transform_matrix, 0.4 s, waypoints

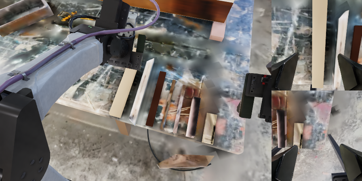R 244 -166 156, 54 -4 -84, -9 -100 -1, 85. L 413 197 111, 57 -13 -81, -21 -98 1, 81. Camera 45 115 624, 46 7 -89, 6 -100 -4
right matrix: 0.834 -0.085 0.544 0.244 -0.075 -0.996 -0.041 -0.166 0.546 -0.007 -0.838 0.156; gripper: 0.085
left matrix: 0.795 -0.207 0.570 0.413 -0.162 -0.978 -0.129 0.197 0.584 0.010 -0.812 0.111; gripper: 0.081

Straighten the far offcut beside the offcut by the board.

right gripper: 0.086
left matrix: 0.854 -0.191 0.484 0.385 -0.168 -0.982 -0.091 0.218 0.493 -0.003 -0.870 0.143; gripper: 0.087
